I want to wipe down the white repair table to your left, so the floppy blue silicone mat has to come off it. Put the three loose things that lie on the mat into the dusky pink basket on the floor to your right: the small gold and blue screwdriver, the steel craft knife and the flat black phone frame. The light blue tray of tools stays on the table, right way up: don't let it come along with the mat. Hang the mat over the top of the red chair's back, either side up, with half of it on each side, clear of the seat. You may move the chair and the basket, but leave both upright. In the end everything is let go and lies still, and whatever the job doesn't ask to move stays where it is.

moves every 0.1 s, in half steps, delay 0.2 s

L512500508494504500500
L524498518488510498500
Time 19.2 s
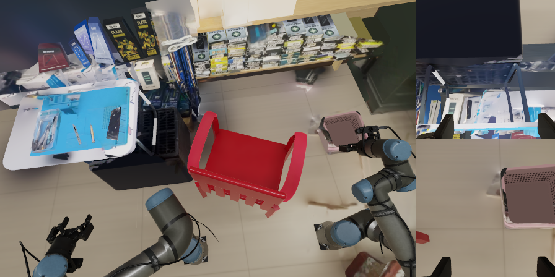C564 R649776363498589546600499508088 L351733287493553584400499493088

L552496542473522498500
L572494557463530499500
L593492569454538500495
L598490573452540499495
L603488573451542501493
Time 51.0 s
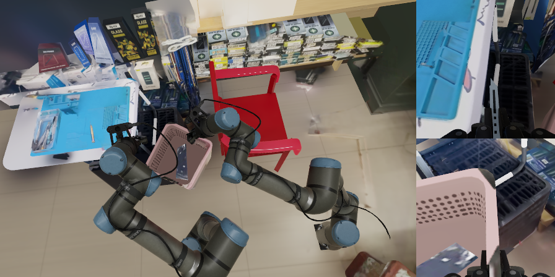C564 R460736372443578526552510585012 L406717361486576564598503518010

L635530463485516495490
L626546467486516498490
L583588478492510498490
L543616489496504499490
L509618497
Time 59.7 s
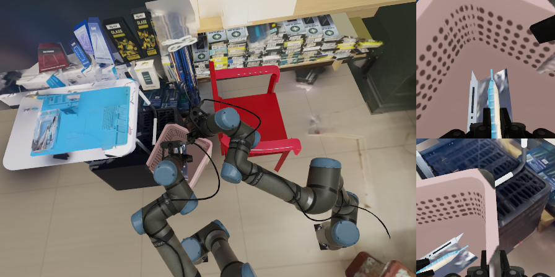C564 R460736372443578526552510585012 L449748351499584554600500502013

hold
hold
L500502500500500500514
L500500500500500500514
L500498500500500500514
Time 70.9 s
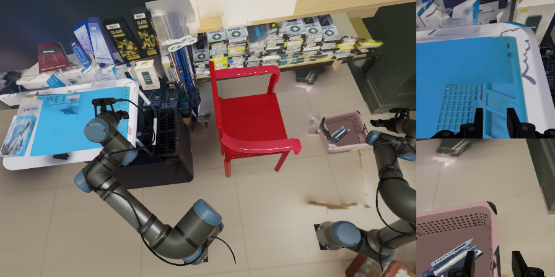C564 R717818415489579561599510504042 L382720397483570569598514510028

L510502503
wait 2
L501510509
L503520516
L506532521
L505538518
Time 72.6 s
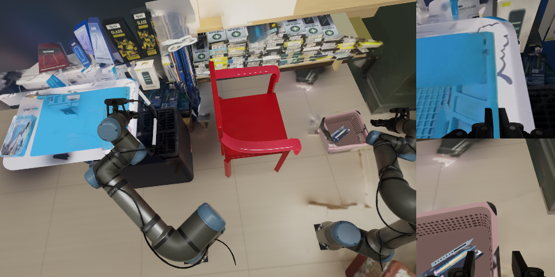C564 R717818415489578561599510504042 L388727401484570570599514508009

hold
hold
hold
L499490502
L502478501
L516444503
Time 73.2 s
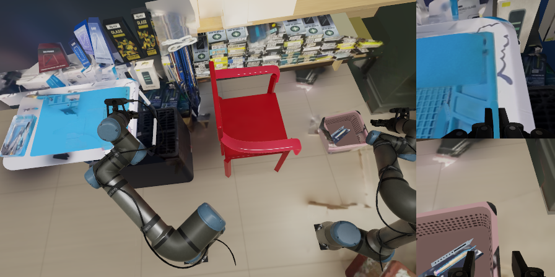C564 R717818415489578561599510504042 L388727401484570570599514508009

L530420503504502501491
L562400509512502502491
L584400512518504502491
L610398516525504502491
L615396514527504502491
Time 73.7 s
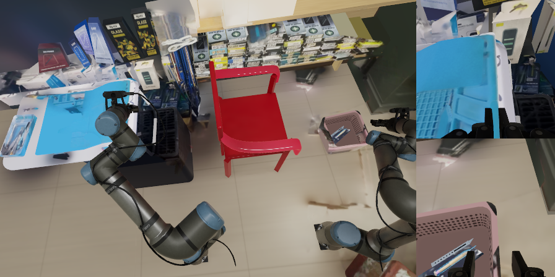C564 R717818415489578561599510504042 L392715402484568571599514508009

L621398515529504503491
L617398514527504502491
L619396515527504502491
L618396512527504502491
L620400513527504502491
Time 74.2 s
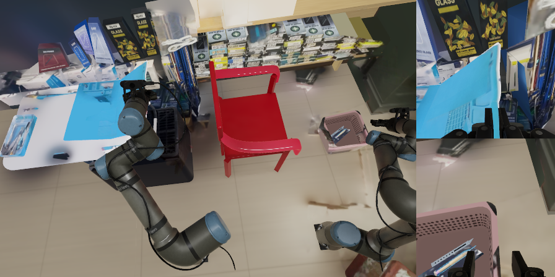C564 R717818415489578561599510504042 L418694406486553584599514508009

L620402513527504502491
L624410514525504502491
L625420515522504503491
L628436513518502502491
L629444511516502501491
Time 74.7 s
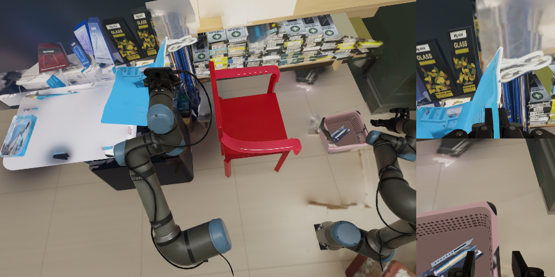C564 R717818415489578561599510504042 L445672409488535593599514508009

L629460510513502500491
L629468510510502501491
L630482508506502500491
L630488508
L623502508
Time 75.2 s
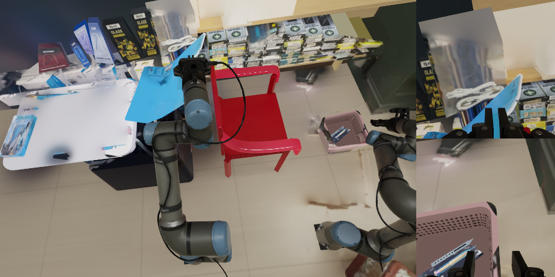C564 R717818415489578561599510504042 L477661413489524596599514508009

L621512509501504498491
L615524507501506496491
L616528505501508496491
L610540505501506496491
L604552508499506496491
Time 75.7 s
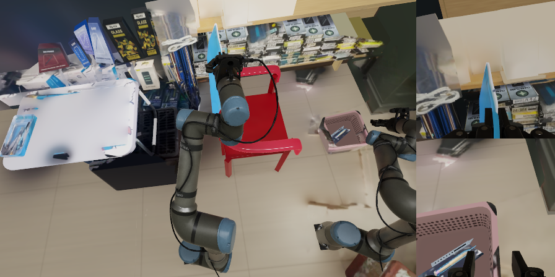C564 R717818415489578561599510504042 L504664415492523597599513505009

L597564506495506494491
L592574506491506495491
L584586506485506495491
L578592506481508494491
L566602504473508493491
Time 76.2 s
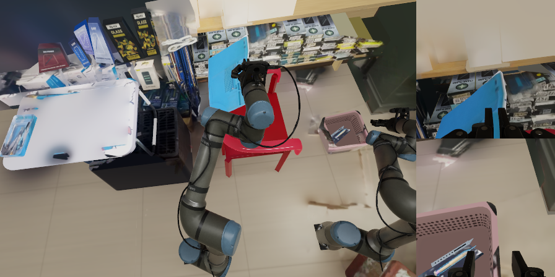C564 R717818415489578561599510504042 L527677416497527596600509500009

L560606504466508494491
L547612502459508496491
L539610502458510495491
L525614500457510497491
L517616499457510497491
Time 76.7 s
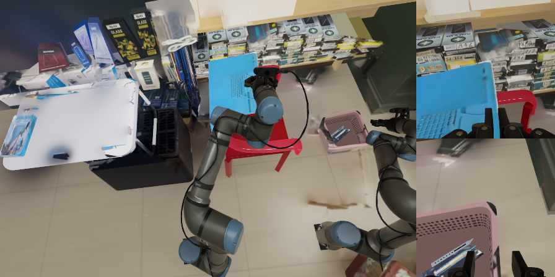C564 R717818415489578561599510504042 L539699417503547588600505494009

L503618497456508501490
L492616498453506502490
L478614497452504506490
L470612497452504506490
L460604494454506506490
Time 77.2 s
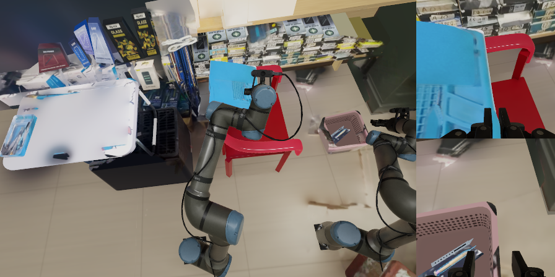C564 R717818415489578561599510504042 L542725417509575566599501486011

L454596494456506507490
L451580495460504506490
L451570495465502506490
L463550497473502504490
L476536497482502503490
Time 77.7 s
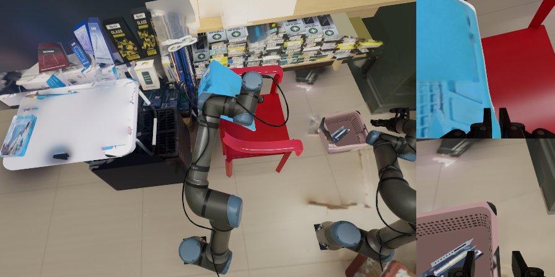C564 R717818415489578561599510504042 L531750416505595532598500483012

L492516499491502501490
L498508499
L503504499
hold
hold
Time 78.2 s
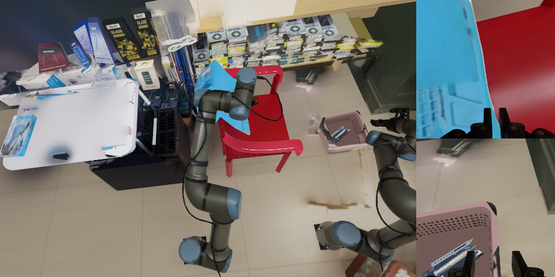C564 R717818415489578561599510504042 L526755415504597522598501482011

hold
hold
hold
L503500499500500500516
L503500499500500500516
L505498497500500500528
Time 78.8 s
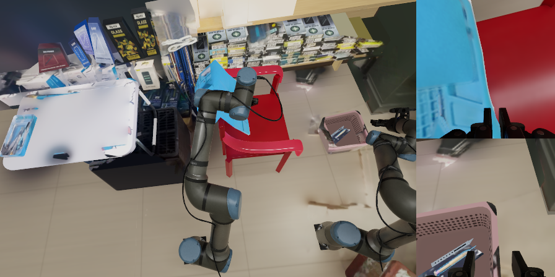C564 R717818415489578561599510504042 L526755416504597522598501482011

L507496498500500500522
L513484500505500497512
L517472499511500497505
L530442497523500495500
L542420492531500495500
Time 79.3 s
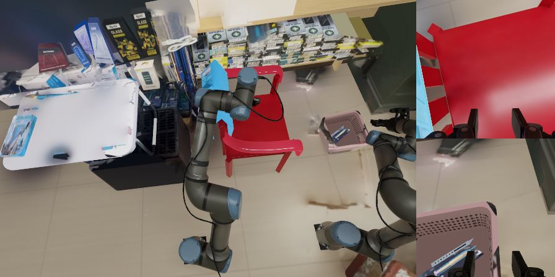C564 R717818415489578561599510504042 L527755415504597522598500482040

L549404490536500493500
L549406490538500493500
L538426493529500495500
L527446494520500496500
L511474497509500499500
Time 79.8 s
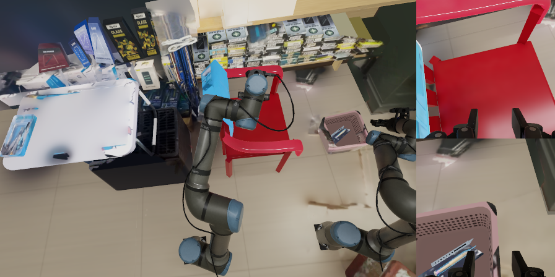C564 R717818415489578561599510504042 L537736414509588546598500481040

L505486497
hold
hold
hold
hold
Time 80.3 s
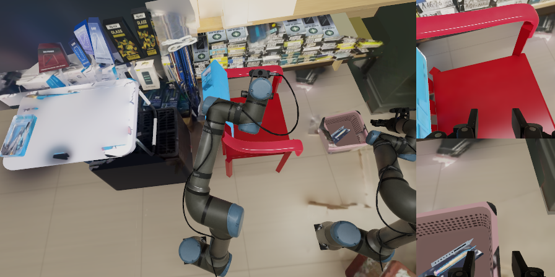C564 R717818415489578561599510504042 L540732413509585552598500482040

hold
hold
hold
hold
hold
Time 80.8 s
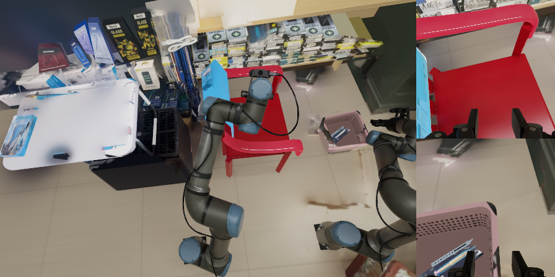C564 R717818415489578561599510504042 L540732413510585552598500481040

hold
hold
hold
hold
hold
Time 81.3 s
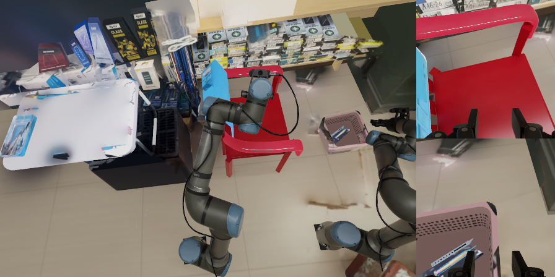C564 R717818415489578561599510504042 L540732413510585552598500481040

done
